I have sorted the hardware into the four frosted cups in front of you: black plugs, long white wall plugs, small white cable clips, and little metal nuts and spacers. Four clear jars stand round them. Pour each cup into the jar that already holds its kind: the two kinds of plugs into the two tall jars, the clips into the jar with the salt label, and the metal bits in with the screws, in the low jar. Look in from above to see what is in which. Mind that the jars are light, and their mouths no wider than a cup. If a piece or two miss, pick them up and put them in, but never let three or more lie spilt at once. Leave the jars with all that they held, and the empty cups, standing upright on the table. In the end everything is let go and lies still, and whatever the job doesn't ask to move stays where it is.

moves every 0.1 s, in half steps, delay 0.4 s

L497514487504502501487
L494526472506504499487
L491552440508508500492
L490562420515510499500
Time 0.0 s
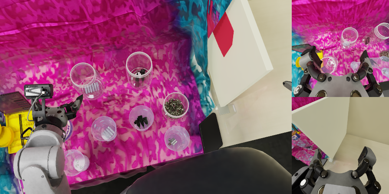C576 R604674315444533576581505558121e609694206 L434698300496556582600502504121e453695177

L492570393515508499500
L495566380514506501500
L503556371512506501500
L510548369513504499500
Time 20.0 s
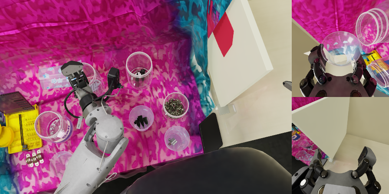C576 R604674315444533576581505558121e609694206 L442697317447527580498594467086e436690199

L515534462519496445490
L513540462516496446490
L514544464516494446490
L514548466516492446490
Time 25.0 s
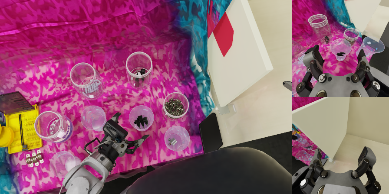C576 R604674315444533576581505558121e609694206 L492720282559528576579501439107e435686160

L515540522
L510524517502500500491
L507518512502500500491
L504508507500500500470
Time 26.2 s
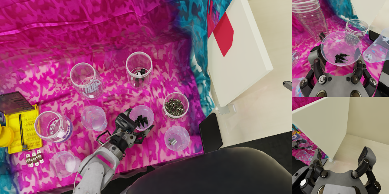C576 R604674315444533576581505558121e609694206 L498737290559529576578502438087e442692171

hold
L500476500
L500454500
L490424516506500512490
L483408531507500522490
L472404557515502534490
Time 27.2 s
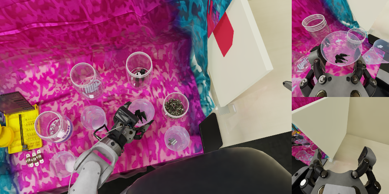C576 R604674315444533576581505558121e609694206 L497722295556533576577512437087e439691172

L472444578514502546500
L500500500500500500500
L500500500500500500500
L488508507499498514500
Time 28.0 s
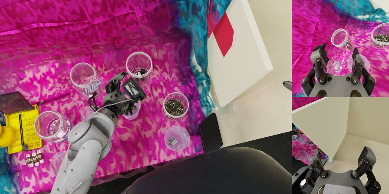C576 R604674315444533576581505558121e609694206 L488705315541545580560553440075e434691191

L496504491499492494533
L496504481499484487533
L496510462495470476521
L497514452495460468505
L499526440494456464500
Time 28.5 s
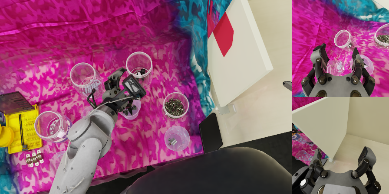C576 R604674315444533576581505558121e609694206 L488704315539543581561554441081e435691191

L498534438492454463500
L500544436492456463500
L502548439494456462500
L502548445495462468500
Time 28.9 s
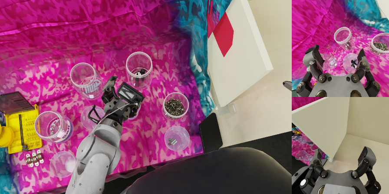C576 R604674315444533576581505558121e609694206 L486705309526539588582539458107e443693179

L504546454494470474500
L503534468494478482500
L503526478497484487500
L500512490499492494500
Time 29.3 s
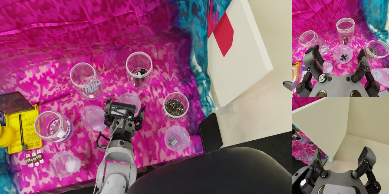C576 R604674315444533576581505558121e609694206 L485713297506537593598514488107e458693164

L501508494
hold
hold
L500518510
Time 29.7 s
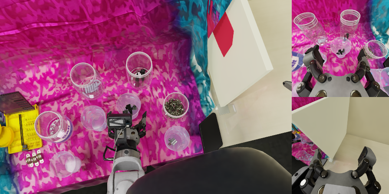C576 R604674315444533576581505558121e609694206 L485719291497539592600502503107e466690158

L497538520
L494558534
L494568544
L495558538
L496542528
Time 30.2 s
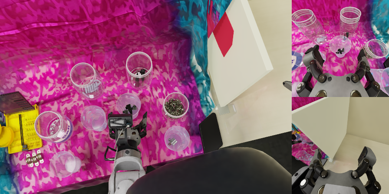C576 R604674315444533576581505558121e609694206 L485722292497539592600501503107e467691159

L498526518500500500491
L497518512500500500491
L498508508500502500470
L499502504500500500475
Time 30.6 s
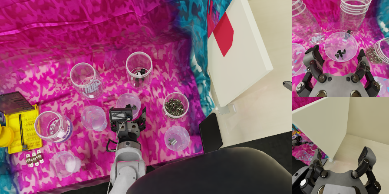C576 R604674315444533576581505558121e609694206 L485734299496539592600501503107e468693166

L498500501500500500485
L498500501500500500488
L498500500500500502489
L498500500500500502489
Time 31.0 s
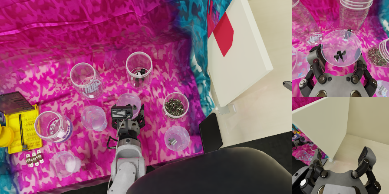C576 R604674315444533576581505558121e609694206 L485737301497540592600501503089e468694169

hold
hold
L500482500
L500462500
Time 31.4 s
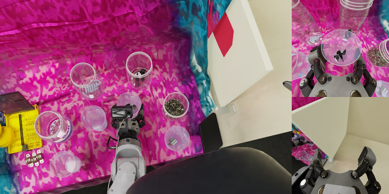C576 R604674315444533576581505558121e609694206 L484737301497539592600501503087e468694169

L508426508503502507490
L515404516505504515490
L519398531506510528490
L518408539506512538490
L506418545507514541490
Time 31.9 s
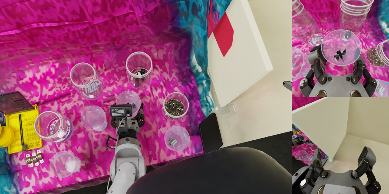C576 R604674315444533576581505558121e609694206 L484732301496540591600503503087e468694169

L496428546507514543490
L482436549506512545490
L484440552504512544490
L483450558502510544490
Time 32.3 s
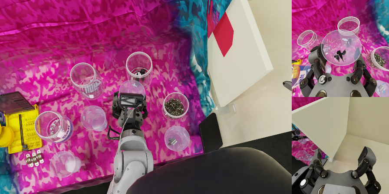C576 R604674315444533576581505558121e609694206 L487714307493538592597526497086e466695175

L486456562502510544490
L485466564502510544490
L485474564502508544490
L480486561500508545490
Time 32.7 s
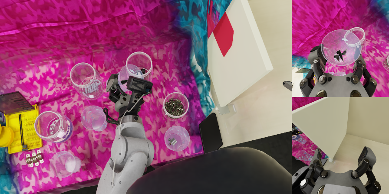C576 R604674315444533576581505558121e609694206 L484703317490533594583555489086e460696187

L477494556498508545490
L471506545497506540490
L473512535498506536490
L480512524498506526490
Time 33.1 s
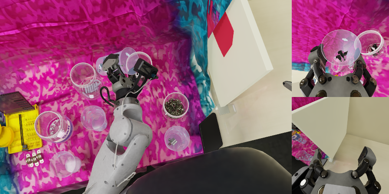C576 R604674315444533576581505558121e609694206 L481697330486529595560578485086e455695200

L486510517498504518490
L494504509500502510490
hold
hold
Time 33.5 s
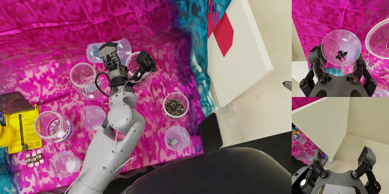C576 R604674315444533576581505558121e609694206 L475699338483527595536591481086e449692209

hold
hold
hold
hold
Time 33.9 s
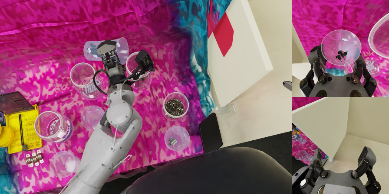C576 R604674315444533576581505558121e609694206 L473700340482526595530593480086e448691211

hold
L506500499502500509490
L511502498502500519490
L518504494502500529490
L522502493504500538490
L527502492503500542490
L526502494503500542490
L525498498504500536490
L521498499503500531490
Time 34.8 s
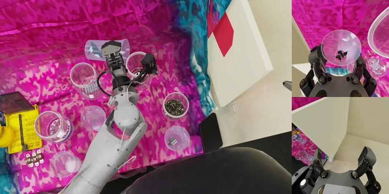C576 R604674315444533576581505558121e609694206 L476700339478520595513598482086e448691212

L517498498500500525490
L513498497502500519490e490486526
L511496498502498517490e487482530
L510494500502500519490
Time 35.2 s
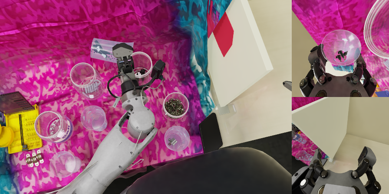C576 R604674315444533576581505558121e609694206 L480700338473511596485598485086e449689215

L512496501502500517490
L511496498502500517490
L511496498500498516490e495486523
L511496498500498516490e494482527
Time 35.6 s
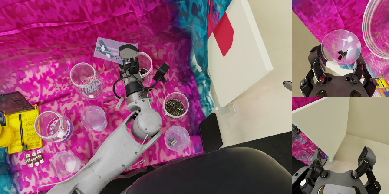C576 R604674315444533576581505558121e609694206 L482700337471506596470594485086e448687219

L512494501502500517490
L509498498502500517490
L511498498502500517490
L513498499502500517490
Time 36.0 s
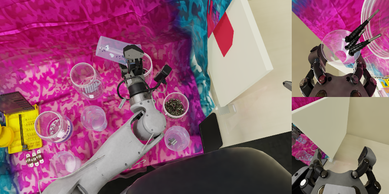C576 R604674315444533576581505558121e609694206 L484700337470502595459590486086e448685223

L511498498501498515490e502488519
L511498498501498513490e501486521
L508496500502500509490
L504500499
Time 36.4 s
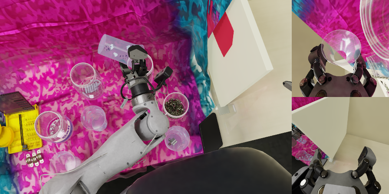C576 R604674315444533576581505558121e609694206 L486699337470496595448584487086e448684225

hold
hold
hold
L502496492498500489490
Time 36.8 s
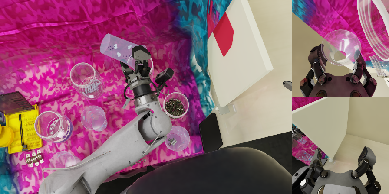C576 R604674315444533576581505558121e609694206 L488699337470494595442580487086e448682228

L501494486497502479490
L499492477494504464490
L497494469490504453490
L498496463490504446490
L499500461489504442490
L497508458489506442490
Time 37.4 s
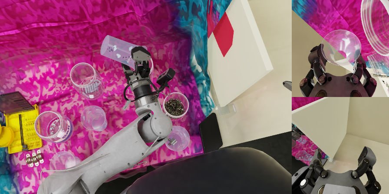C576 R604674315444533576581505558121e609694206 L488698335470499595451586486086e447683226

L498514456488506444490
L496524456486504445490e484522435
L498526456488504444490e485520431
L496536454486504443490
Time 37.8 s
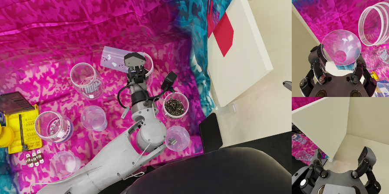C576 R604674315444533576581505558121e609694206 L488698327477517596487597480086e442686218

L497540452486504445490
L497540452486502445490
L497544450486502445490
L498544448486502445490
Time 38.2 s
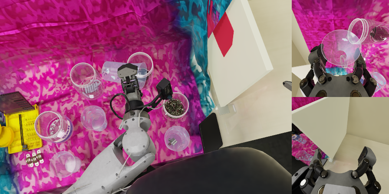C576 R604674315444533576581505558121e609694206 L489703319492533594525592470086e437689205

L498546446483500447490
L498546444483500447490
L501548443486498445490
L499552442485496447490
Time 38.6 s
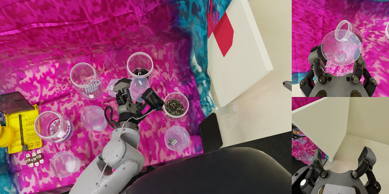C576 R604674315444533576581505558121e609694206 L490711309511542590559570460086e433690191

L500558438483498447490
L498560446484498455490
L496564454486496464490
L497552470493498478490
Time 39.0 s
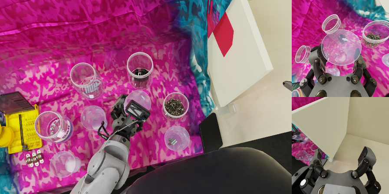C576 R604674315444533576581505558121e609694206 L491720298530543585581536453086e430688178

L496546483494498488490
L497530495497498493490
L499522498
L500510500500500500523
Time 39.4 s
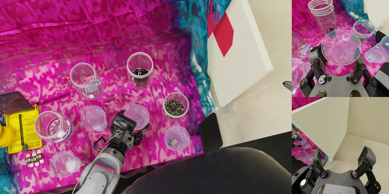C576 R604674315444533576581505558121e609694206 L492731288542540582588506452086e430687168

L502502500500500500523
L500500500500500500516
hold
hold
